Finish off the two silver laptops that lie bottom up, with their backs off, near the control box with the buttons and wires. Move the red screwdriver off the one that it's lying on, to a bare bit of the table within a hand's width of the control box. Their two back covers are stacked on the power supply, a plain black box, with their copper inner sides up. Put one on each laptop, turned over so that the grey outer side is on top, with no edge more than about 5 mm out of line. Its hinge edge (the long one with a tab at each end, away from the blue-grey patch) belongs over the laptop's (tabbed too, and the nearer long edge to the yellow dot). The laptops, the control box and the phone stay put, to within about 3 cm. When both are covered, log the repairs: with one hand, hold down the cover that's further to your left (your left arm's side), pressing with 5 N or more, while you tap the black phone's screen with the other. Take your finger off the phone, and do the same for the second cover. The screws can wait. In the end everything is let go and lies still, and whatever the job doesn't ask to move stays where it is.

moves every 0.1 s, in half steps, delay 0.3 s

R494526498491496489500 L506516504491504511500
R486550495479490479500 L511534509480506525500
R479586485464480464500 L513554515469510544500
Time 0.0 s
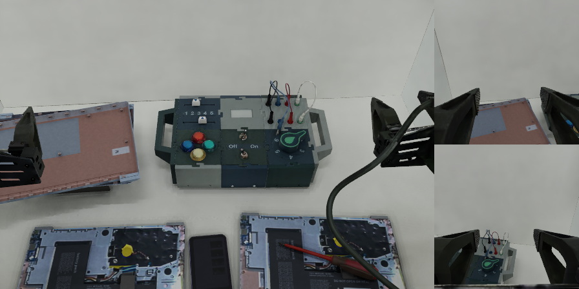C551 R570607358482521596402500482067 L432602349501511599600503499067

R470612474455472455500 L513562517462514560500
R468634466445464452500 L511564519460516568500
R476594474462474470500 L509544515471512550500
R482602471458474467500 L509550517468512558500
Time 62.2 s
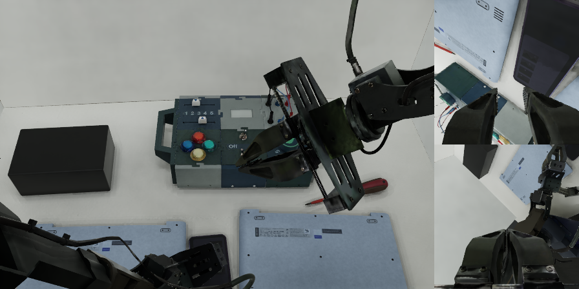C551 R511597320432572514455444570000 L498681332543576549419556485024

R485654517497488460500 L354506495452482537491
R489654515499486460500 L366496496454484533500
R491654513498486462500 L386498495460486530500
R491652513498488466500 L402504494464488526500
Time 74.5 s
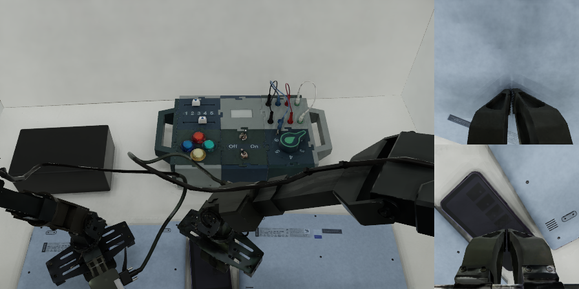C551 R507690332501600498419501558000 L449697332499600500414499449000

R618492534502538500500 L588468510502530498500
R612496529502534500500 L618484511502540498500
R597496524502530500500 L640492511502544498500
R585494521502528500500 L648494507500546498500
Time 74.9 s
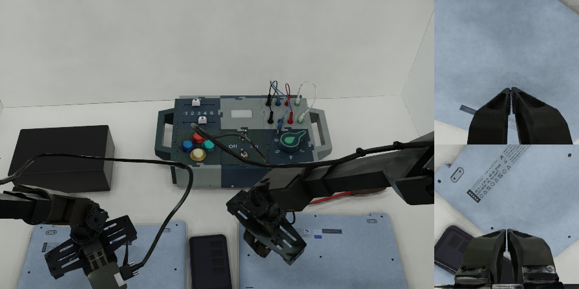C551 R527688338500600498434502575000 L453689331498600498411498454000

R555510514502518500500 L646498503500544498500
R534526508502510502500 L640500501502540498500
R514546503 L624504498502538498500
R508560501 L609504495504536498500
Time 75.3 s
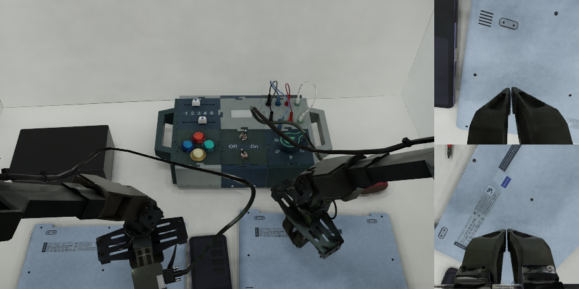C551 R544688342500600499449501586000 L476688333499600499402498478000

R504552498 L576518497504526498500
R502538498 L548530497504518498500
R502524496 L526522502502508498500
R502522498 L518504503502506498500
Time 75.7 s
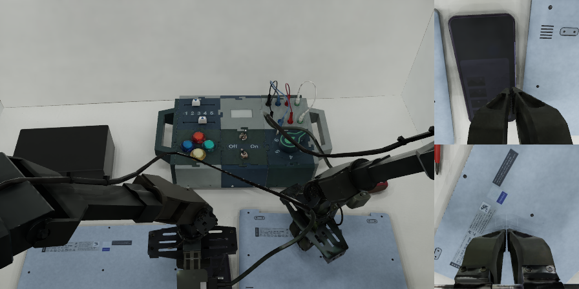C551 R547696344499600500452500588000 L496690331498600499400498499000

R502524498 L514506505
R502526498 L512516503
R502526498 L510520503
R502526498 L512520503
